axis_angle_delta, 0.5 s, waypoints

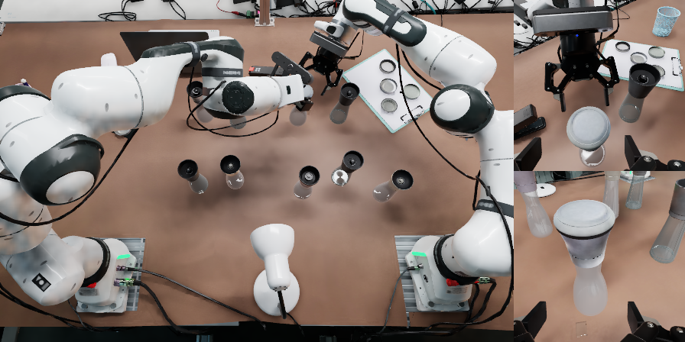R 566 -151 115, -65 45 -61, 57 82 0, 89. L 485 -90 229, 51 -46 -72, -67 -74 0, 89. Camera -44 18 1044, 32 2 -95, -1 -100 -2

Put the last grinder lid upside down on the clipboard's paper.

right position: -5.5 3.5 -4.6; rotation: -0.84 -0.20 0.50 0.5
left position: 2.4 -2.4 -3.3; rotation: 0.05 -1.00 -0.03 0.1; gripper: 8.9
